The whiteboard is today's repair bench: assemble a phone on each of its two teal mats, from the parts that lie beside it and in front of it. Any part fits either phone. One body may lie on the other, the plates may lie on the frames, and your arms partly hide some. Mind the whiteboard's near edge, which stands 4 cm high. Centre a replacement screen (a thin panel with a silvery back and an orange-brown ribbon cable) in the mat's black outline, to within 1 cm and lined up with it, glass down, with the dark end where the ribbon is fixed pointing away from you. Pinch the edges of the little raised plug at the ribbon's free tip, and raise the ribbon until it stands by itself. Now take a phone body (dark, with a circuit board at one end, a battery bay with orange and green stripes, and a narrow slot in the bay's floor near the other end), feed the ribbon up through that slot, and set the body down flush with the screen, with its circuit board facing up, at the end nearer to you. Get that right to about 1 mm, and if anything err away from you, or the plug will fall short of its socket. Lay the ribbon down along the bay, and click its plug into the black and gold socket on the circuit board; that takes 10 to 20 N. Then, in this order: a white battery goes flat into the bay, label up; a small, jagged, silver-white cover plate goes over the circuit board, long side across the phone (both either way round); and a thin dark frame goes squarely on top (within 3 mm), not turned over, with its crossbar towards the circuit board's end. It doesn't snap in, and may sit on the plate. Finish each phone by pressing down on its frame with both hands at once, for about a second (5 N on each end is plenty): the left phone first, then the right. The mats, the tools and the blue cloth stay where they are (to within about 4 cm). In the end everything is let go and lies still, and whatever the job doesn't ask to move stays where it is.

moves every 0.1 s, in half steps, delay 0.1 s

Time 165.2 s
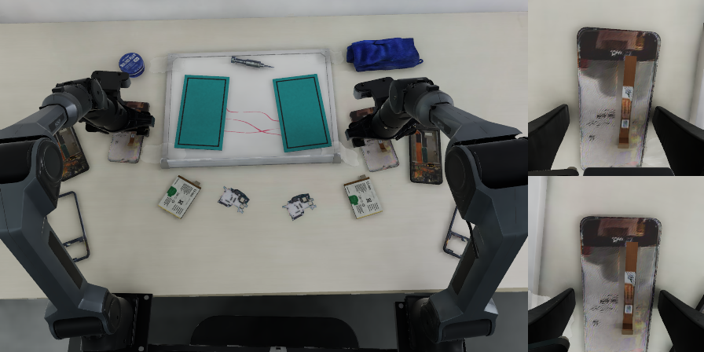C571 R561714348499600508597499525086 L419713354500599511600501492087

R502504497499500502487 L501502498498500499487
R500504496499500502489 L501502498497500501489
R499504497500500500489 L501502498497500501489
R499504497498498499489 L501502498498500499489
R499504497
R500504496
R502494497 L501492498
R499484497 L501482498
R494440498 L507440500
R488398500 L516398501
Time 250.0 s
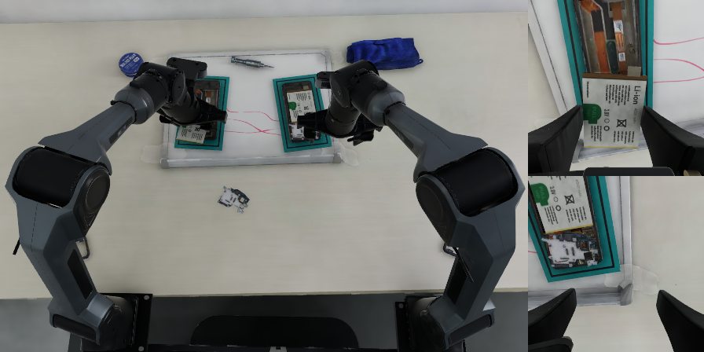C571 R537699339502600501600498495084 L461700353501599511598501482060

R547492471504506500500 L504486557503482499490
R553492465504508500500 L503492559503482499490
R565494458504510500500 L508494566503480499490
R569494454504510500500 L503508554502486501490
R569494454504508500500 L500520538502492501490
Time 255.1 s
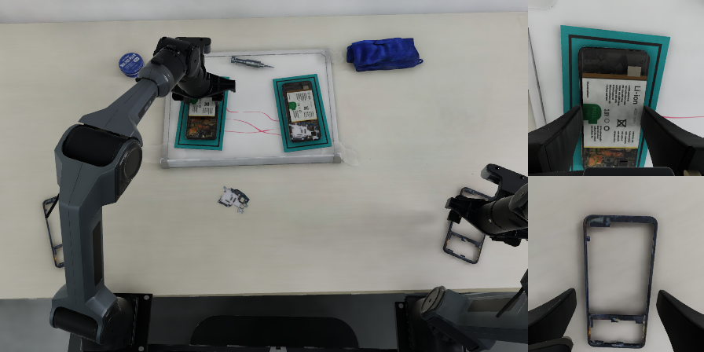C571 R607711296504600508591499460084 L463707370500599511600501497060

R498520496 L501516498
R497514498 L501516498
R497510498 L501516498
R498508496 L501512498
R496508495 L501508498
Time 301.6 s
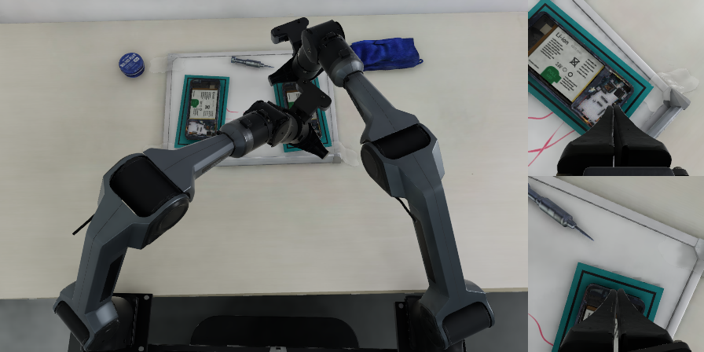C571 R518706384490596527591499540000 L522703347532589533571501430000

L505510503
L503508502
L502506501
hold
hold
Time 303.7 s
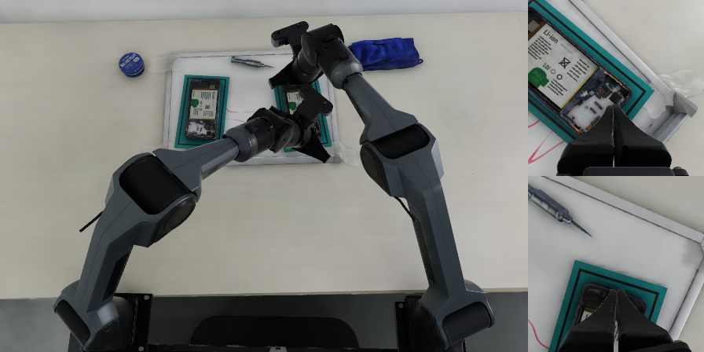C571 R518709383490596526591499540000 L524708347533588534571501429000

R508556469484500492500 L465558461481502519500
R510560466481498493500 L464560460481502519500
R511562464481498493500 L461564456480502520500
R511566464479500492500 L460570455479502522500
R513570461478500490500 L457574452476502523500
R513568461479500492500 L457572452476502523500
R513568461479500492500 L456572453478502524500
R512568463479500492500 L456572453478502524500
R513568461479500492500 L457572452478502524500
R513568461479500492500 L457572452476502523500
R513568461479500492500 L457572452476502523500
R512568463479500492500 L457572452476502523500
R512568463479500492500 L456572453476502523500
R513568461479500492500 L456572453478502524500
R513568461479500492500 L456572453478502524500
R513568461479500492500 L456572453476502523500
R513568461479500492500 L459572453476502523500
R513568461479500492500 L457572452476502523500
R513568461479500492500 L456570453476502523500
R505544477487500494500 L465558461481502519500
R500518493497500498500 L473546468486500515500
R493496507503500502500 L477534476488500511500
R493498507 L477534476488500511500
R496474502 L490516486494500506500
R497450501 L500496500502500501500
R500424493504500500540 L494468494
R502402489508500503540 L490440489
R502398489510500504540 L472432470499500502540
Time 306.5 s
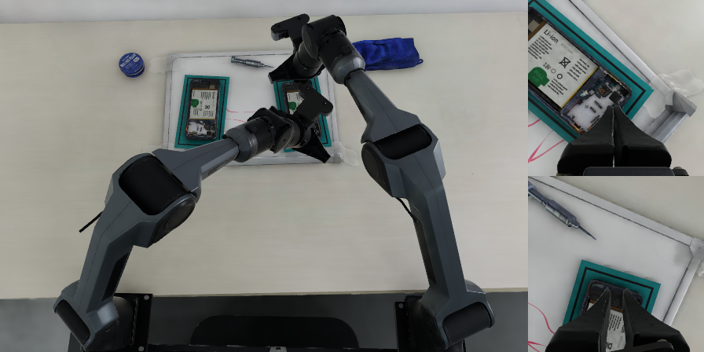C571 R518701383490596527591499541022 L524706347533588534571501429000

R503408488510500504528 L454434457499500502540
R506426487508500503515 L447448450499500502540
R504454490503500502505 L458470461498500503528
R503478495 L464476467499500502514
R502496497 L466478471
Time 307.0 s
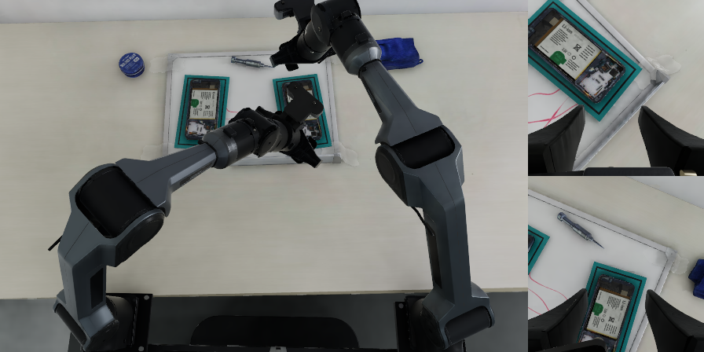C571 R518684381487593533591499541060 L517695339533588534571501429058

L466478471
L472478477
L477480481
L481484485
L481486488
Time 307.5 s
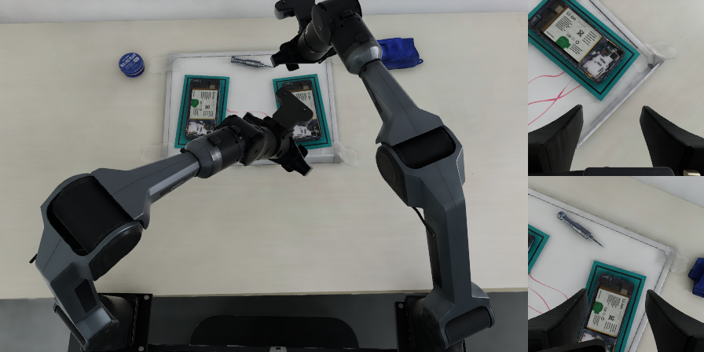C571 R519684381487594533591499540060 L512691334532588533571501429059

L483488489
L484488488
L483488489
L487490491
L490492496
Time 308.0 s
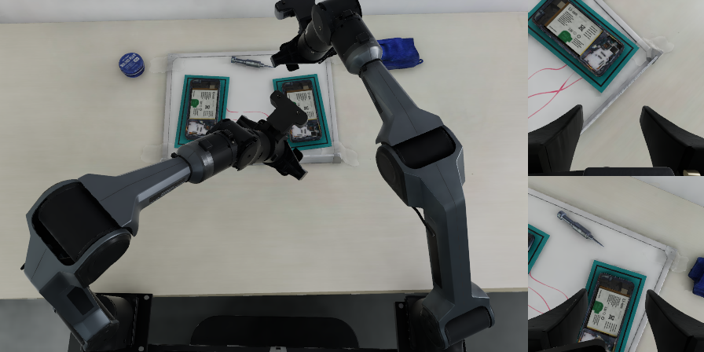C571 R519684381487594532591499540060 L509690332533588534570501429059

L494494498
L494494498
L494494498
L494494498
L496496500
L496498502
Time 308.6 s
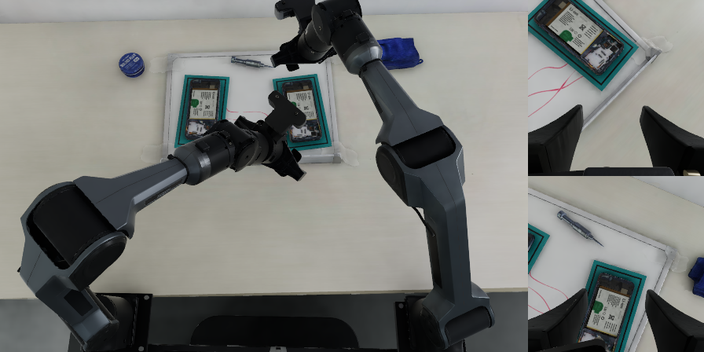C571 R519684381487594532591499541060 L509689331533588534570501429059

hold
hold
hold
hold
hold
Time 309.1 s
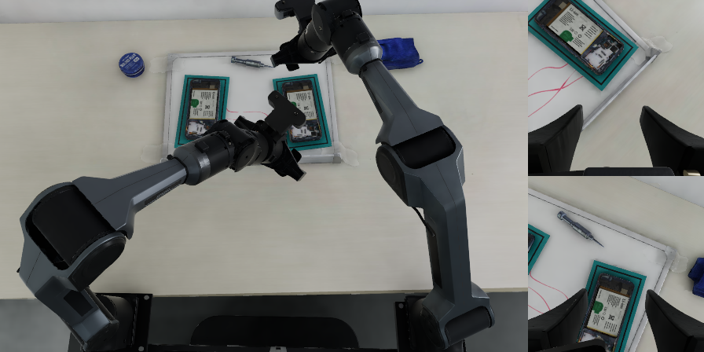C571 R519684381487594532591499541060 L509689331533588534570501429059

hold
hold
hold
hold
hold
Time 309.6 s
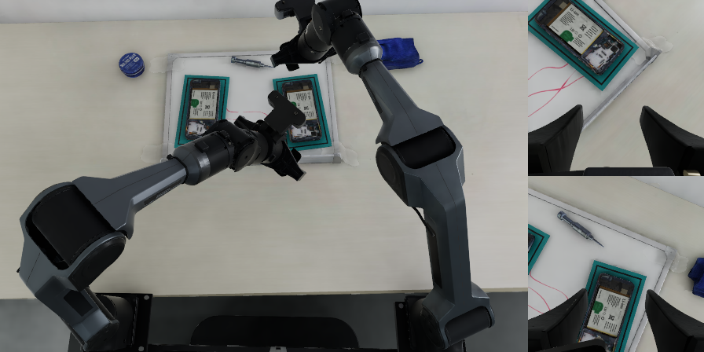C571 R519684381487594532591499541060 L508689331533588534571501429059

hold
hold
hold
hold
hold
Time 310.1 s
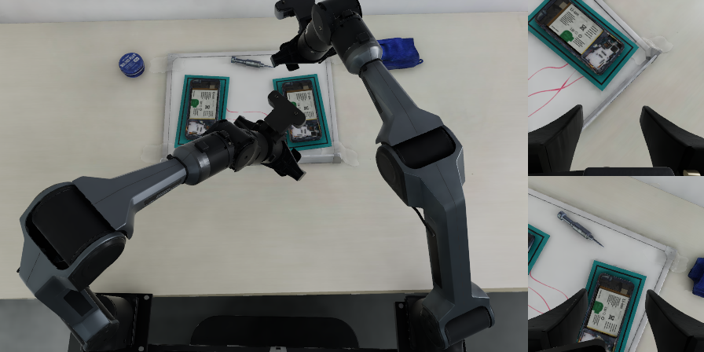C571 R519684381487594532591499541060 L508689331533588534571501429059

done
